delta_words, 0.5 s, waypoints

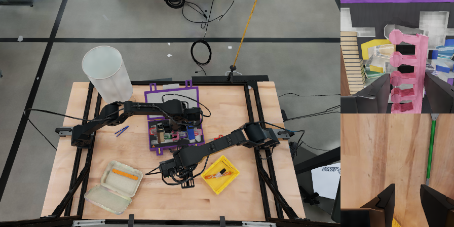R 57 964 157, 0 100 0, -11 0 99, 24. L 14 985 349, -1 100 -1, 99 1 10, 34. Camera 1055, -1 91 41, 100 1 0

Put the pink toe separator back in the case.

R up 1 tipaway 0 open 1 L right 4 down 4 away 1 tipaway 0 close 34
